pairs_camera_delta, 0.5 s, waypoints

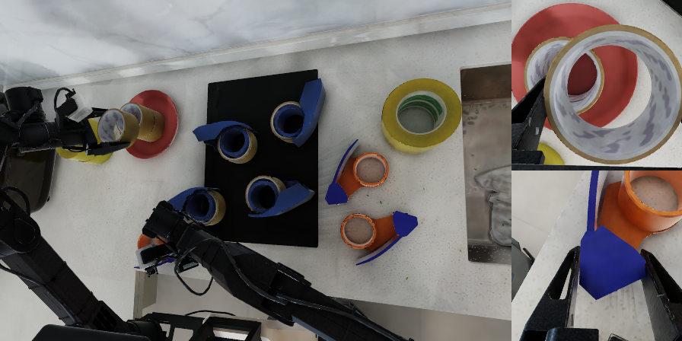R -205 205 775, -44 38 81, -36 -90 23, 46. L -335 -103 740, 73 -20 65, 51 80 -32, 90. Camera 719, -34 -10 -93

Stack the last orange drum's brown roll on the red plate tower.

R: position x=+0 y=-1 z=+0 rotation rx=-0.1 ry=-0.4 rz=+0.0 grip=-46 | L: position x=-17 y=-41 z=+23 rotation rx=-3.5 ry=-2.6 rz=-10.7 grip=-40
